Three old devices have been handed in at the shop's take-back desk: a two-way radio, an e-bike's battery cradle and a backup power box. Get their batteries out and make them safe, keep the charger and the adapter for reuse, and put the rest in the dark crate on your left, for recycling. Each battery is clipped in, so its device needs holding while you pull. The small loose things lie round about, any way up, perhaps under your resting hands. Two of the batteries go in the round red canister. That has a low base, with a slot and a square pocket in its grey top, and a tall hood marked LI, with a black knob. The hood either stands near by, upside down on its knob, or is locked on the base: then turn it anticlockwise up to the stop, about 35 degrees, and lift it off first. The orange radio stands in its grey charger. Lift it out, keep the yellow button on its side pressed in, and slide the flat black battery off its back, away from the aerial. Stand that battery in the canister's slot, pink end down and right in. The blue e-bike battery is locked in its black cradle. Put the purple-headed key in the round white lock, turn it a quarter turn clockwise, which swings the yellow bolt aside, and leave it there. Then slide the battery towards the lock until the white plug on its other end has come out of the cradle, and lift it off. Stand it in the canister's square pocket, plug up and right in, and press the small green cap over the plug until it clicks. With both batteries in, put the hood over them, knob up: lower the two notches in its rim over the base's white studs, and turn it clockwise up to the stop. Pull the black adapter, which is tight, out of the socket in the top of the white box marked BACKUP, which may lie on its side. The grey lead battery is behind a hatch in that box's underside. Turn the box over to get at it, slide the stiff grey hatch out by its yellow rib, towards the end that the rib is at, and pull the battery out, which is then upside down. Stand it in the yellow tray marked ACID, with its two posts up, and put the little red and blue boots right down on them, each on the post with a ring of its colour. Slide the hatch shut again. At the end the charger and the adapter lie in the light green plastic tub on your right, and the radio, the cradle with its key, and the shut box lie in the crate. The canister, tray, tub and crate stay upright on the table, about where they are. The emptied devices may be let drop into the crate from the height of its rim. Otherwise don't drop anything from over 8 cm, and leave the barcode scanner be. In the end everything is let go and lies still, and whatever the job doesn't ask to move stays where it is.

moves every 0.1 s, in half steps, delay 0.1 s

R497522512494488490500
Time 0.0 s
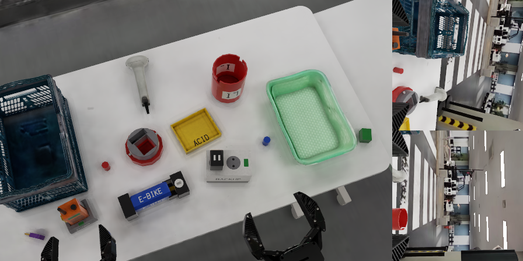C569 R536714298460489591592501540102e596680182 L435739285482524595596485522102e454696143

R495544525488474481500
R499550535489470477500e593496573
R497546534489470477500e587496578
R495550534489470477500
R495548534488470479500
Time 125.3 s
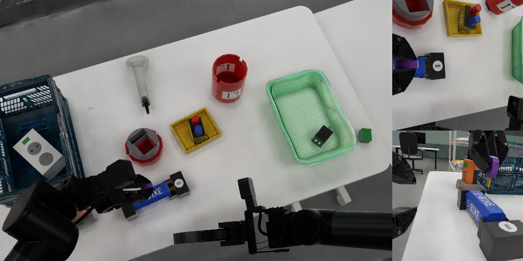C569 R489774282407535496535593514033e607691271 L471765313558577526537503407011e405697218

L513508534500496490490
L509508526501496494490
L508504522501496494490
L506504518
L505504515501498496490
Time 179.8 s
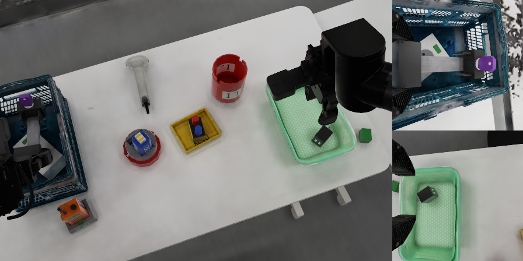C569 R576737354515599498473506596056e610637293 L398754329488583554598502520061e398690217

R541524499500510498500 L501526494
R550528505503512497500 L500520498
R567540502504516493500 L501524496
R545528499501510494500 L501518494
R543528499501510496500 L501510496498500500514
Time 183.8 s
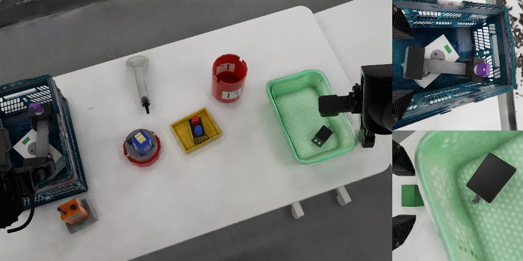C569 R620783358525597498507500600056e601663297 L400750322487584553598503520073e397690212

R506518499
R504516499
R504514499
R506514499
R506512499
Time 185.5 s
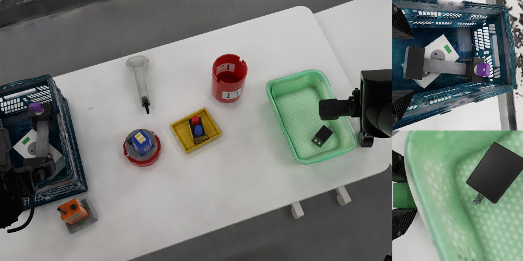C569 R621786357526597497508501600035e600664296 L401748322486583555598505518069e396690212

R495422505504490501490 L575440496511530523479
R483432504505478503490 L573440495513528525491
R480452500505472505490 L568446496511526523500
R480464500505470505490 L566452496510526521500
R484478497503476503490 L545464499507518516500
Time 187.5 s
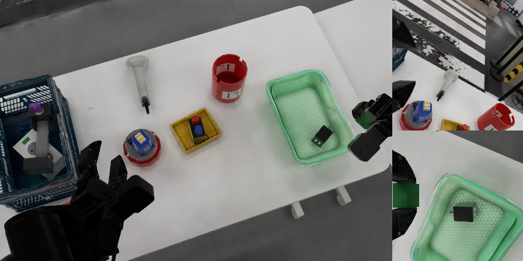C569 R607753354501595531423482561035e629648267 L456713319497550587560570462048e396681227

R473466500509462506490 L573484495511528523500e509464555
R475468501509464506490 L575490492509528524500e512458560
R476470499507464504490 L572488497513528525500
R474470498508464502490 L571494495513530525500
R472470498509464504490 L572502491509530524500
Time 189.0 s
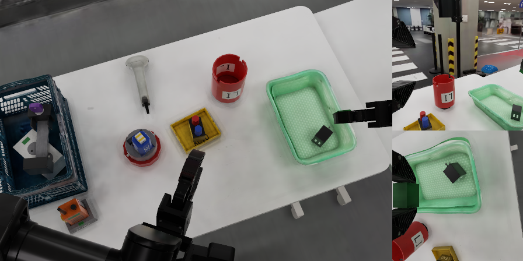C569 R587736350463588530408470476035e630645263 L502712315532533589488594469047e417657261

R489490502504490501490 L516506501505506507500
R488490499504488501490 L508504502
R488490499502486500490 Le507482506
R488488499502486502490 Le507478506
R485488501503486503490
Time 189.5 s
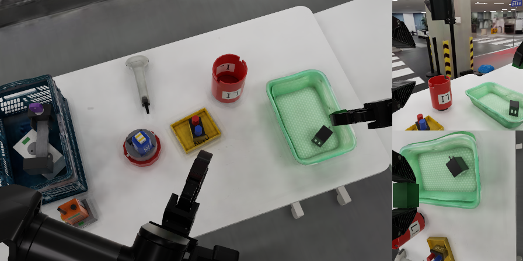C569 R584734349459587527412469464035e630645264 L504713315534532588485595471047e421653264

R487490501504486501490
R490490500504490501490
R493494503
R498496502 Le502488502
R502498502 Le502488502
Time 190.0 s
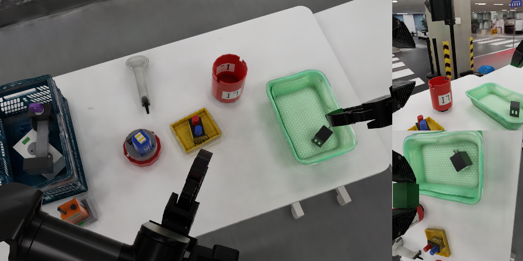C569 R582733348457586526415470458035e630645264 L504714315534532588485595471047e421652265

R502498502 L500496502
R501498504
R501498504
hold
hold
hold
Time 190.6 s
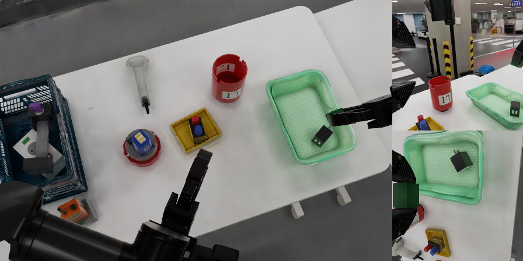C569 R582733349457586526414470458035e630645264 L504713316534532589485595472047e422651265

hold
R484492497502484500490
R469484491505468503490
R460480487507460504490
R460482487507460504490
R456484486507462504490 Le505484503
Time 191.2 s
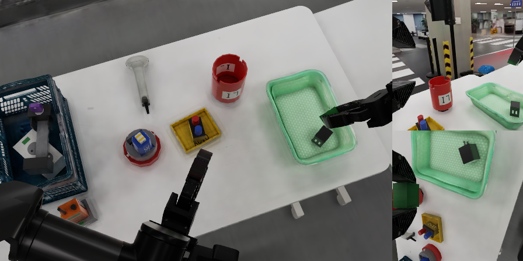C569 R576729347449584518429471436035e629644266 L504713316534532589485595472047e422650265

R456486486507462504490 Le505482503
R459488483506462501490 L497498503
R458488485506462501490
R456488484505460503490
R459490483507460504490
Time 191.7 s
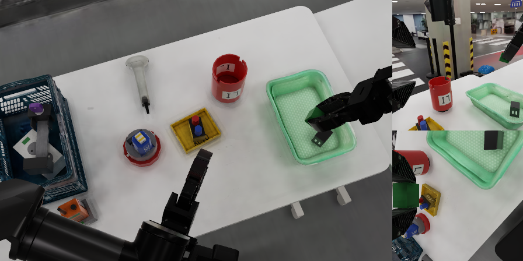C569 R565725344442582505456474414035e628644269 L504713316534532589485595472047e422649266

R461490483507462504490
R459492481505462503490
R459492483505462503490
R463492484505462503490
R463494484506462501490 Le503488503
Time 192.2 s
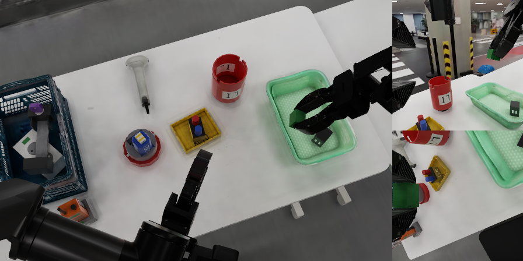C569 R555721341441580490490480403035e625644274 L504713315534532589485595472047e422648266

R458494485506462501490 Le503488503
R457494482505462503490
R457496482505462503490
R455500482505462503490
R453502482505462503490e474516533
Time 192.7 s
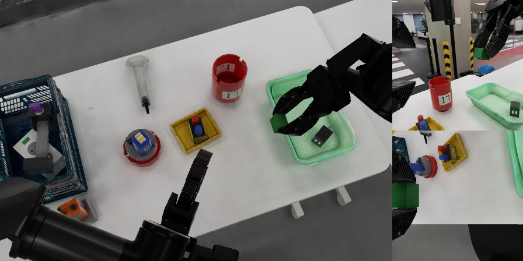C569 R543718337445579475525487404035e620644282 L504713315534532589485595472047e423647266

R453504482506464501490e472518533
R448500483505464503490
R447498482505462503490
R448500483507462504490
R448500483507462504490
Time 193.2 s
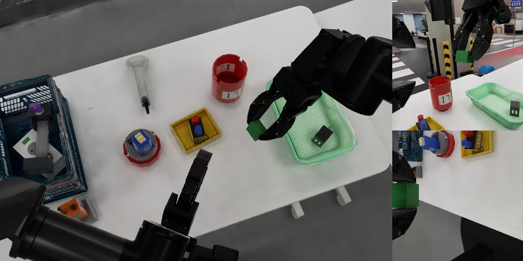C569 R530718333454580462556494418035e611647291 L504713315534532589485595472047e423647266

R450500483505462503490
R450500483505462503490
R448502483507462504490
R470502489504478501490
R473502490502482500490
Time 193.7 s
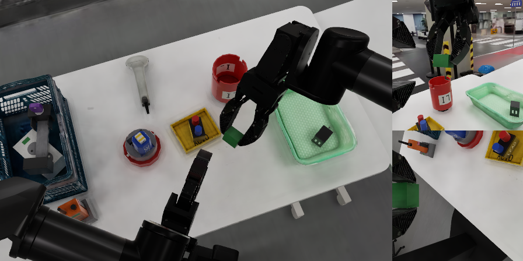C569 R518717329465582454579499439035e601648300 L504713315534532589485595472047e423647266

R473502492503478503490
R466500489503476503490e460490524
R485502495502488500490e476484515
R488502497502490500490
R488502497502488500490
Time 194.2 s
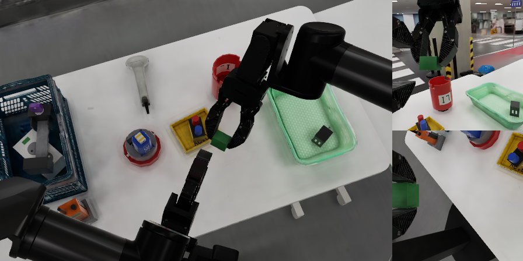C569 R513717327471582451587502452035e594647304 L504713315534532589485595472047e423647266

R483502494502488500490
R487502495502490500490
R487502495502490500490e477482509
R487502495500490500490e477478511
R491502496502492498490
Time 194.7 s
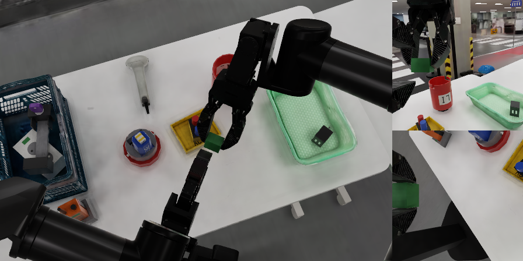C569 R509717326475583450592504461035e589646306 L504713315534532589485595472047e423647266

R497502497
hold
hold
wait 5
L506508518500502502500
L512516531
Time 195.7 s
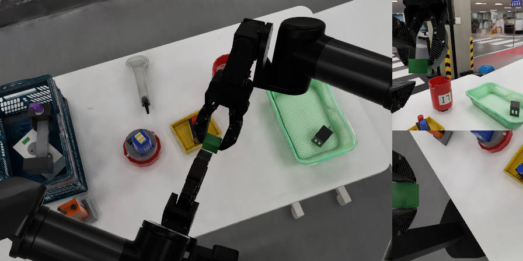C569 R508717325477584450593504463035e588644307 L505714316534532588484594471047e424647266

L509514535502502502500
L505512524
L504508519
L506508518e497516497
L504506517e495520497
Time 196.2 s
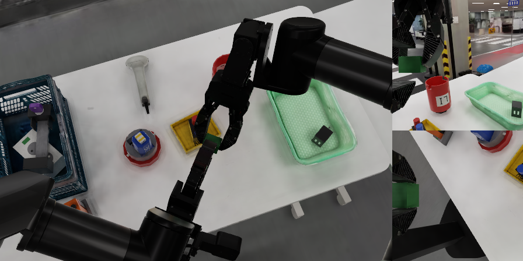C569 R508717325477584450593504463035e588644307 L507716323535532588483595473047e426645267

L503508513
L505504513
L508504512
L506506511
L503504507500502502460e493514496
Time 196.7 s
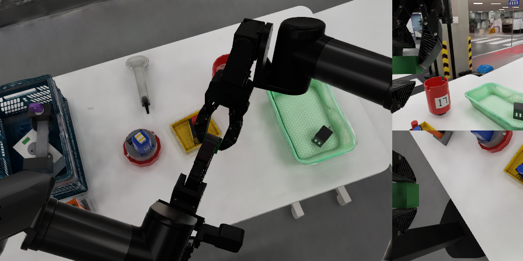C569 R508717325477584450593504463035e588644307 L508718326535532588483595472047e426647267

L500502502500502502460e491514496
L498502498498500500462
L502498498500500498475
L502500498500500498475
L502500498500500500475
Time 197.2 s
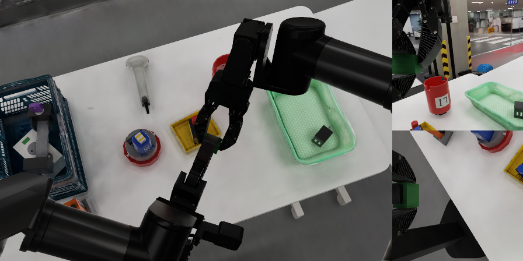C569 R508717325476584450593504463035e588644307 L508718327535532588482594472025e426649267

hold
hold
hold
hold
R500500502500500500522
R500500502500500500522
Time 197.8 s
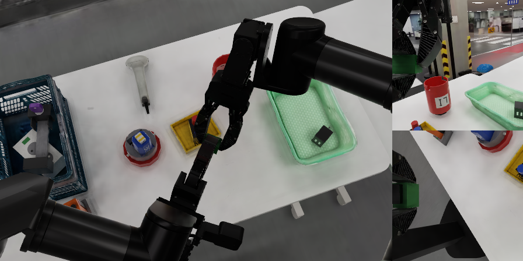C569 R508717325477584450593504463035e588644307 L508718327535532588482594472025e426649267

R500500502500500500520
R498500498498498502509
hold
hold
hold
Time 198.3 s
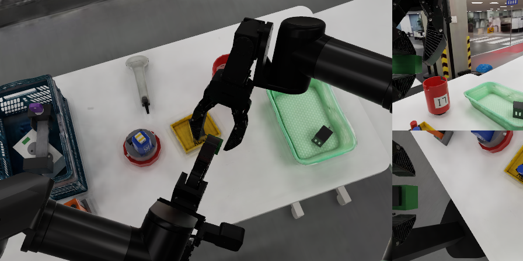C569 R508717326476583450593504463055e587644307 L509718326535533588482594472025e426649267

hold
R505478513
R513454527
R514440540
R514440540
R503468515493512494492e489468504 L475514491485498503490e475494491
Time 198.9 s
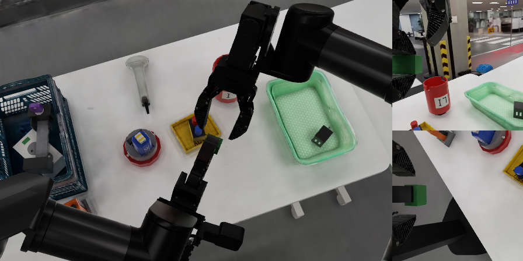C569 R512707331477583449593503463055e586642307 L509718326535532588482594472025e424648266

R490496492482522490492e487472503 L450530483470494508490e459476483
R492516478477526485493 L443530480467494509490
R492518478475526484500 L447528480468496507490
R491512477476524487500 L443534481467494509490
R489514477476524487500 L440538483467494509490
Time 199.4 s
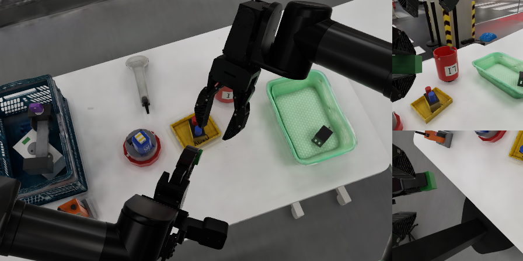C569 R508708327473574439582485445048e584638308 L494728321527560575478580444025e417641263

R493512484485516493500e491488502 L465522490480496506490e478486487
R493512484485514493500e489486504 L462524494482496506490e480494488
R495510485482520488500 L459540481474496507490
R496510489486516491500 L461530490480496506490
R495508487485514493500 L461532492480496506490
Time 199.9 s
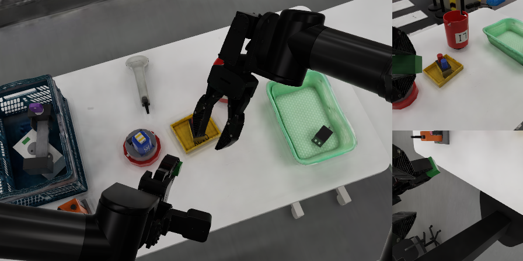C569 R506711323468567433571470436048e583638308 L484736317521576562476565428025e413636260

R491510484482518490500 L456546486474496507490
R493512484484516490500 L459538493480496506490
R493510484486516491500 L459538493480496506490e491504494
R491512484482520490500e491494502 L454546486476496507490e491508496
R493512484483516492500e491494502 L458544487478494508490
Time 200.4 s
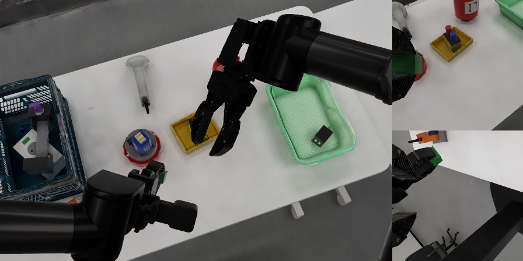C569 R503712319461558428557454432048e582638309 L474747314515588545475547415025e411635259

R496512489486514491500 L462546488478496508490
R494510489484518490500 L460554485476496507490
R494512489486518491500 L457552489478496506490
R495514487484516490500 L460552487478496506490e500528502
R492514488482518490500 L458556487476496507490e502536502
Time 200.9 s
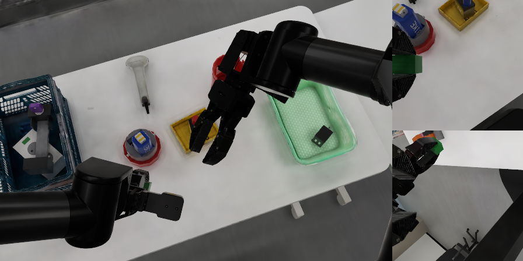C569 R502714316455551427544441432048e581639309 L465759310508596527476528407025e412638260

R492516488484518490500 L460560485476494507490
R494516490484516490500 L461558490478494508490
R492514490483516492500 L460562487478496506490
R492516490484518490500 L458564487478496506490
R492518490482520490500 L464568488482496506490
